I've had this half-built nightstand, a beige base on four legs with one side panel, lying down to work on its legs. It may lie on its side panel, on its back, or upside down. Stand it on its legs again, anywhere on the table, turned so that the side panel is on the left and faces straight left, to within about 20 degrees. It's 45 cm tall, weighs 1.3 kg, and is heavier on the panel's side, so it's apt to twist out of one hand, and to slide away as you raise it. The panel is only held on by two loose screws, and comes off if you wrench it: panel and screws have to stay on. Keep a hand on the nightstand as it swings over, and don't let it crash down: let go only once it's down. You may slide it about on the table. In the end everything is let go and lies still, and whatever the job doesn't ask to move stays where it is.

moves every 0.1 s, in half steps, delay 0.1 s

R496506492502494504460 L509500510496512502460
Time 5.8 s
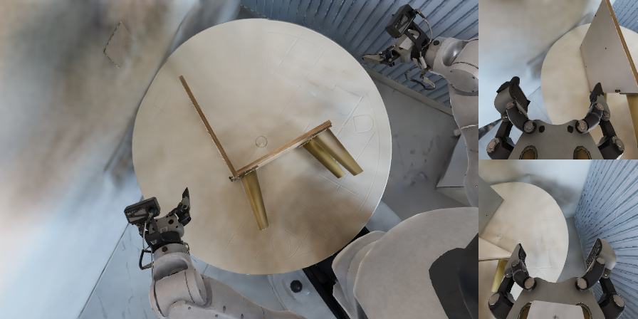C585 R585735352435558548560501580121e656729251 L452732250472558576593498536121e531727164

R489514485504490508460 L517500519494524502460
R486530471507484512462 L528498532490540505462
R480538459509476514481 L538498540486552509481e401470460
R481546455507476514492 L544494537485554511492e391460454
R481544455507476514500 L548498529481552511500
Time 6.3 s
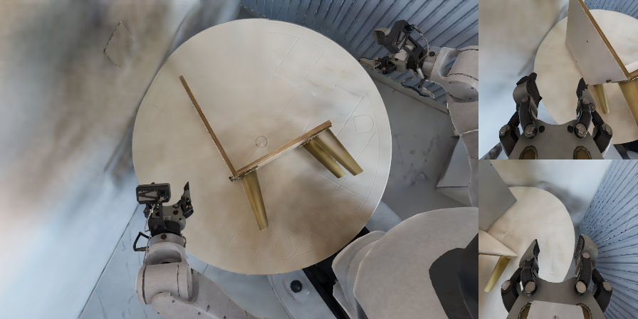C585 R580739345422547541547500589071e659729247 L460732257495563577600504504071e517723161

R483542455505476512500e542486494 L548494527485546511500
R483540457503476512500e550482507 L544488528489542511500e419452491
R488540459504474508500 L545490521486538509500e419446487
R488538461504476508500 L543494514485536511500
R488532463502478508500e533484522 L547492515489534511500
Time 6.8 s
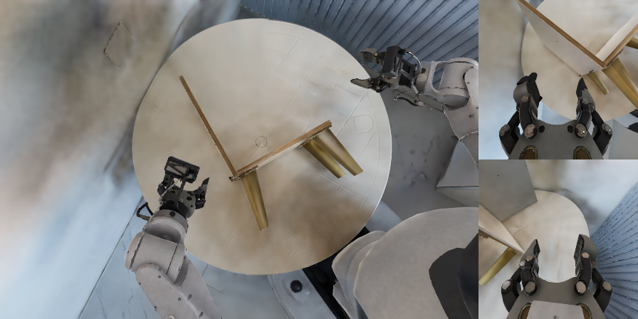C585 R575747334409534524525498597070e666726245 L474730263518574565593510463071e497712158

R486530463500478508500e540478532 L549488517489532511500e445452511
R490536459502474506500 L551488515489532511500e441444511
R487536457502474508500 L551490509487532513500
R486530461501474510500e521482545 L555492511487530511500
R486528459501472510500e528474560 L559488513487528511500e462456536
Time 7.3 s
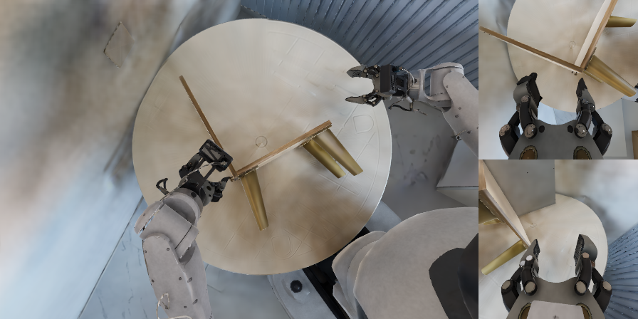C585 R571754323403524504504498600070e670723252 L487728266528582550577512437071e485702163

R491534456500470506500 L563488512487526511500e462452538
R491534454498470508500 L561492508487526513500
R489530457497472510500 L563494508487524513500
R490530459496472508500 L569496512487522511500e477456553
R492526458496470508500e480480569 L567500512486520509500e475448554
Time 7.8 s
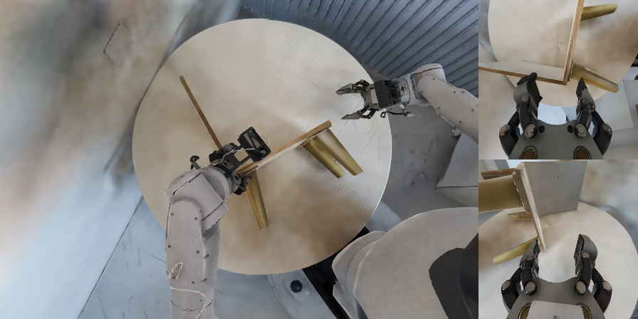C585 R568760310403514478478498598070e671719266 L503727269529590532560509421071e479693174

R494524460497470510500e472478572 L559502509484516509500
R498526462496472508500 L555508509484512509500
R494524464494474506500 L555510511486512509500
R492516474494482506500 L539510508490508507500
R493510484496488504500e468490534 L524508507492504504500
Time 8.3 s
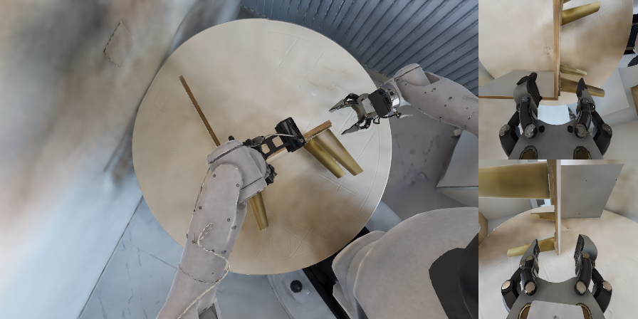C585 R567766299411503455455499589070e663717279 L518729271526595517550502413071e476684187

R496506494498494502500e483490525 L510504503e495476516
R502504500 L504500502e494482504
hold
hold
hold
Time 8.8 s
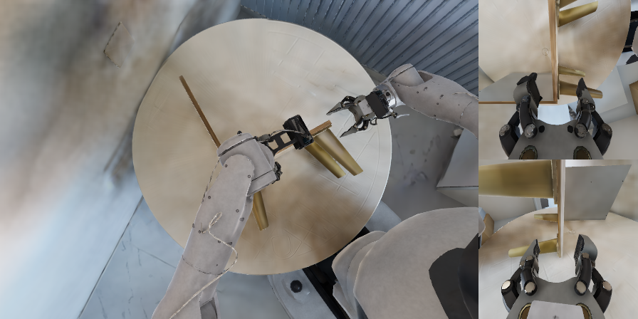C585 R566767297413501451451500587070e659716282 L521730271525596514548500413071e476681191

hold
R473500486 L504528506
R446500471 L513558511
R427494458 L525580509498502496500
R423494454 L529582508e509512512
R440494463498500502478e480506501 L522564505498502498478e503494512
R458494474498500502478e487498511 L510542501498502502478
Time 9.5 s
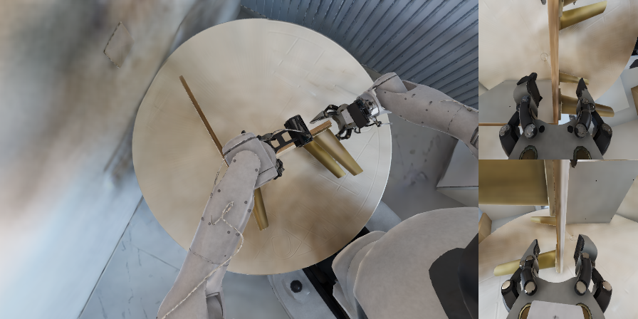C585 R552767290412502452452500588066e656719279 L524745274526596514549499413066e478685192

R483500487500498498460 L506518504500500502460
R494498496500498500460 L506506502500500500460
R498498498500498500462 L506502500500502500461
R500500498500500500480 L506502500500502500479
R500500500498500500488 L506502498500500498487
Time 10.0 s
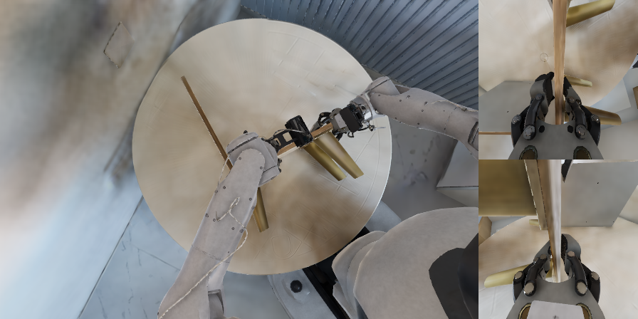C585 R549767288413502451451499587013e654719281 L524748275525596514549500413014e478685193

R498500498498500500488 L506502498500500498487
R498500498500500500488 L504502498500500498487
L504502498
L504502498
L504502498
L504502498
L504502498
L504502498
L504502498
L504502498
L504502498
L504502498
L504502498
L504502498
L504502498
R500486500 L502488500
R500474500 L498472500
R500454506508504506490 L500452506508504506490
R501440512515508511490e545474513 L503436514519506511490e480454493
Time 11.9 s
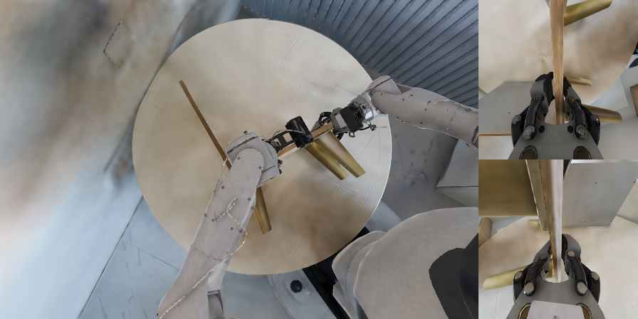C585 R549764288413503452452499588013e657718281 L525747273525596513549499413013e478684193

R501434520525510519490e547470515 L505432520531512514490e477456483
R503442520533510520490 L505436520537516518490
R501456516529510516490 L505452514533512514490
R499468512523508513490 L503462510527510510490
R498482506512504507490 L502476508516506505490
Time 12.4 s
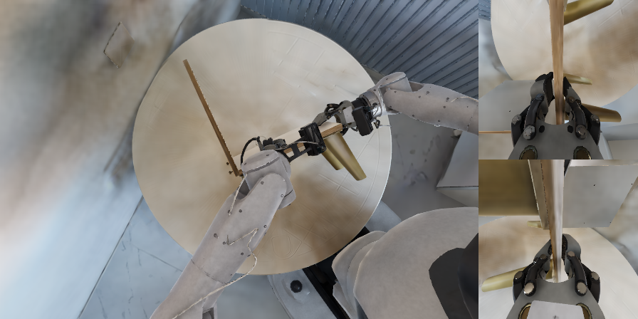C585 R549752292408502461462474588013e666713282 L525736276515593533539525412013e474678188

R500490504 L502482508508502502490
R500494502 L502486508
R498494502 L500484508
R498494502 L500484508
R498494502 L500484508
R500496502 L500488508
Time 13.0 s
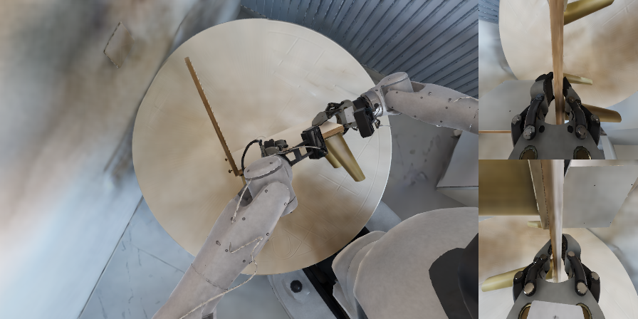C585 R549751292408501462463470588013e667713282 L525735276514592537538529412013e474679186

L500490506
L500494504
L500494502
L500496502
hold
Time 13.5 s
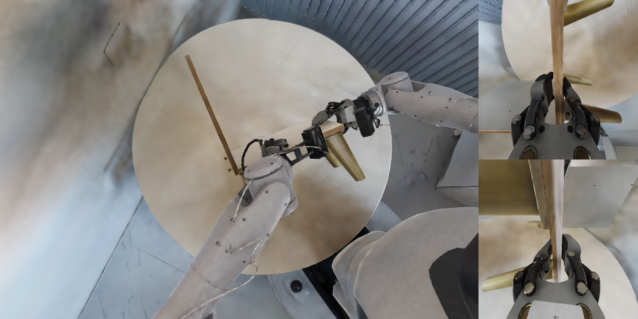C585 R549750293408500462464469588013e667713282 L525734276514592538537530412013e473678186

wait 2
R498496504508500502490 L500494502506502504490
R496490508514504505490 L500490504514504505490
R495482512525506509490 L498486502525506509490
R493480514533506512490 L496488500531508512490
R491482515535506512490 L496492498533506512490
R489484513533504510490 L494496494531504512490
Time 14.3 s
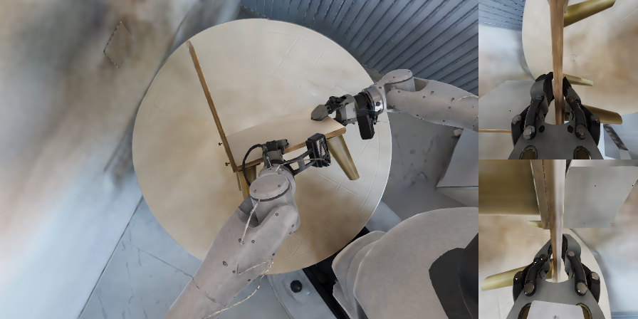C585 R547746296406499467472449581014e668712282 L524730278509583555529551419013e472679179

R486488509531504508490 L492502492529504510490
R485490511529504508490 L490506493527504510490
R482492509529500508490 L489512489527502508490
R480494509529500508490 L487514489527500508490
R478496507527500510490 L487518485525498509490
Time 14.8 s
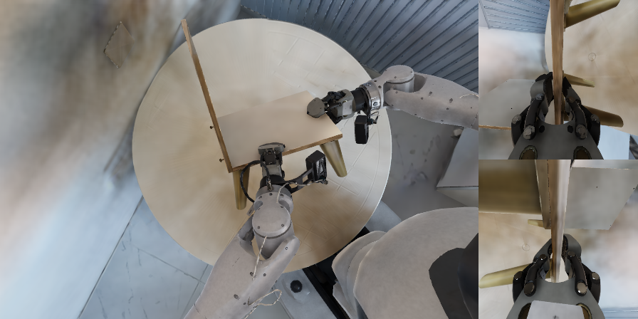C585 R544743299405500469479426564015e667712283 L521729278504565576521574436013e473680166

R476498505527498510490 L485520485525498509490
R472500504529496508490 L481524483527496510490e513516455
R470500504531496510490 L479528481527494510490e516518457
R464504500531494510490 L477536477527492508490
R460508496531492510490 L473540476529492510490
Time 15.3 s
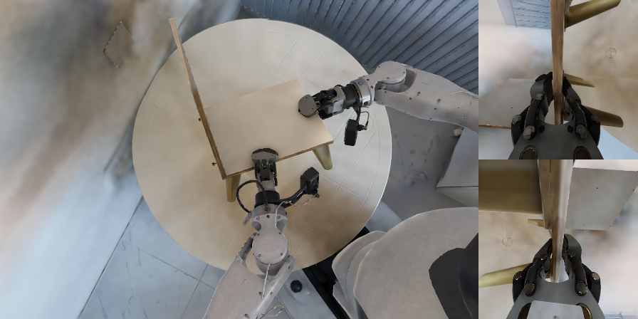C585 R538743300406500467486410542015e660713285 L517733276497543590514590458013e475683156

R451512493531490512490 L468546470531490512490
R447516487531488512490 L466552466531488512490
R441522483531486512490 L462560462529484512490
R437524480531482514490 L460562458529482512490
R441528477525484511490 L464560462523484511490
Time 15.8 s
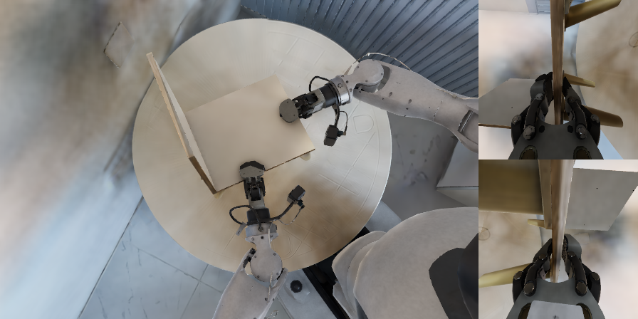C585 R525747297409500458494401512016e644716287 L508744269485513598506599488013e480690152

R451530479519486509490 L470558466517486509490
R465530484510490505490 L481550475510490507490
R475530489506494504490 L487548481504492504490
R486524495 L495538488
R492520496 L500530492e520522495
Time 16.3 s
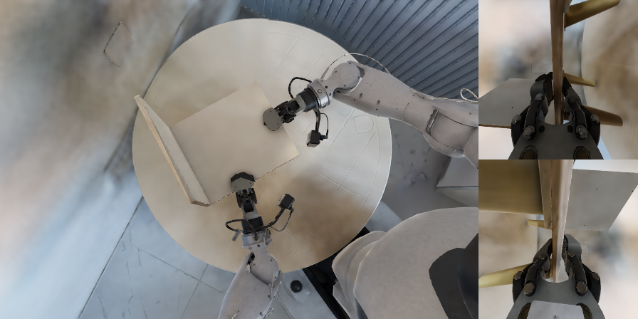C585 R517756294413501450500400499015e626715287 L502755264476500597500600501013e486699153

R496514498 L502524494e518518493
R496512498 L502522494
R496512498 L502522494
R498512496 L504522492
R500508496 L506516492
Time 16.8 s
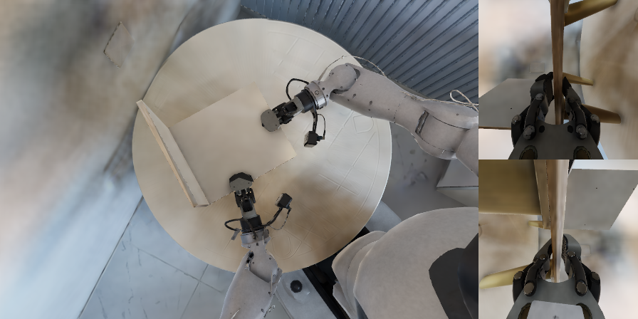C585 R516759294413500450501400498014e621715286 L500759264475499597499600501014e488702153

R502506498 L508510494
R502504498 L508508494
R502504498 L508508494
R502504498 L508506494
R502504498 L508506494
R502504498 L508506494
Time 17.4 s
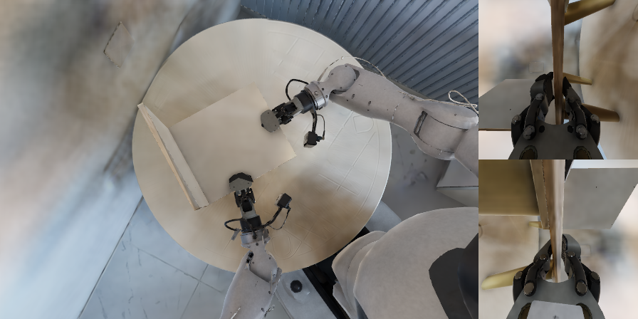C585 R516760294413500450501400498013e620715285 L500760264474499597499600501014e489703154

L506504494
L506504496
L504504498
L504502498
L504502498
L504502498
L504502498
L502502498
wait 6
R500502500500500498533 L502502500500500500533
R500502500500500498533 L502502500500500500533
R500498502498500500526 L498504498498500502525
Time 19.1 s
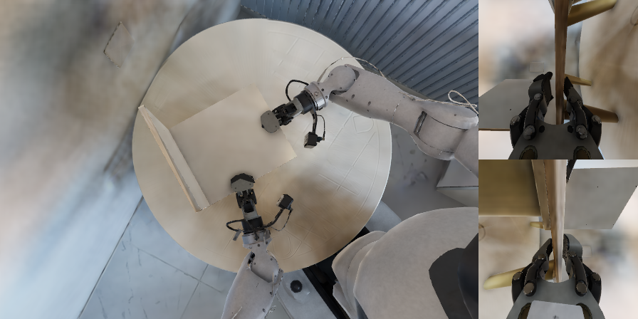C585 R516760293414501449500400498029e620715285 L502760264475498597501600502029e489703154

R498496504498502502507 L490506497498498502507
R496496504 L490504497
R496496502 L492504498
L494502498
R523498515500500500525 L502502474500500500525
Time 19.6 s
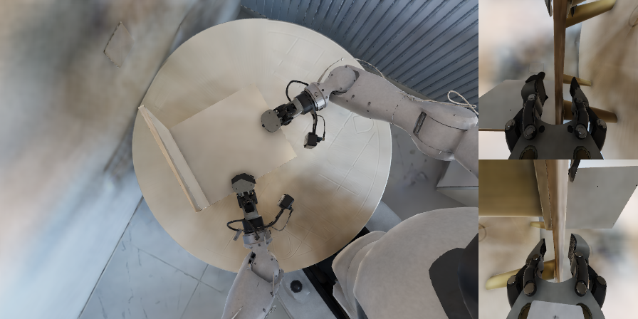C585 R516761293413500450500400499045e620715285 L502760264475499597500600501045e489703153

R546498527500500500525 L511500447500500500525
R573504546500500498514 L521504421498500500515
R585506551 L527504408
R573504548 L523504421
R558506537 L518504439e514488459
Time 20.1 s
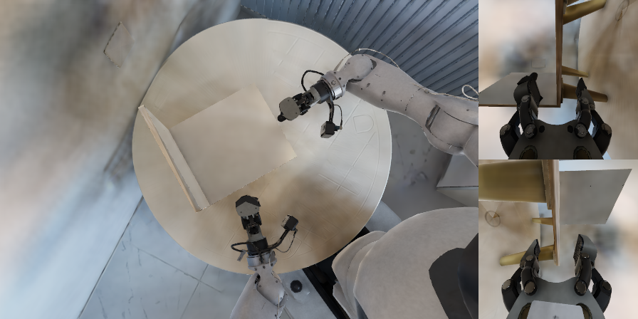C585 R530759301414500449501400499069e627714288 L505760248475499597499600501069e489700145

R531504518 L510500469e512496473
R512506507 L503500490
R502504500 L502496502
hold
hold
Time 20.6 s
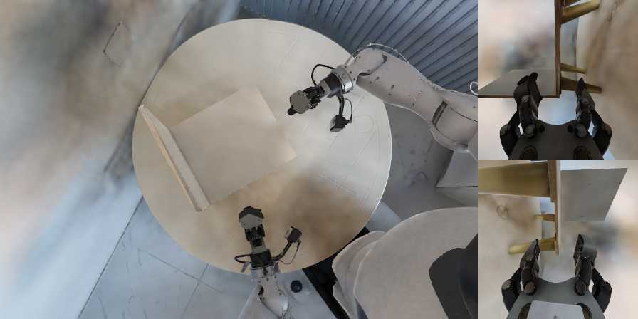C585 R535760305414501449500400499069e630714290 L507761242474499597500600501069e491699141

hold
hold
hold
hold
hold
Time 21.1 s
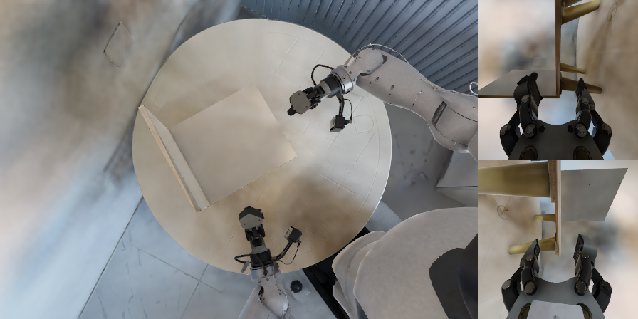C585 R535760305414501449500400499069e630714290 L507761242475499597500600501069e491699141

hold
hold
hold
hold
hold
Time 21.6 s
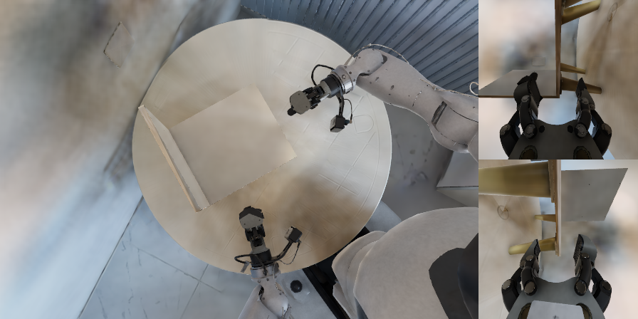C585 R535760305414500449500400499069e630714289 L507761242475499597500600501069e491699141

done
